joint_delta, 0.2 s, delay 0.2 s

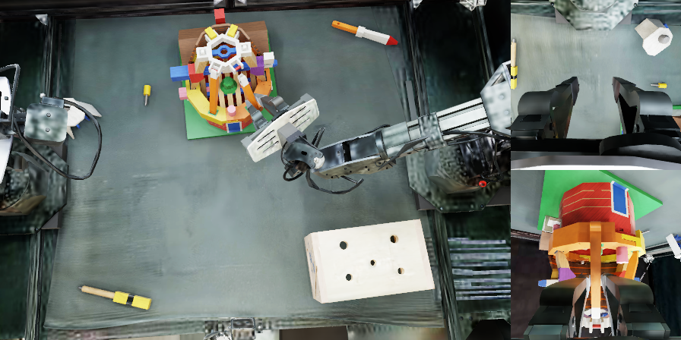R joints 6 5 33 -78 51 -62, 117 -42 155, 71 48 -52, -56 83 1, 11. L joints 0 -38 25 0 103 -2, 4 326 273, 1 0 -100, 100 1 1, 37. Camera -191 -26 901, 23 -2 -97, -5 -100 0

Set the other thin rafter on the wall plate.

R499502492496506501489 L500500500500500500501
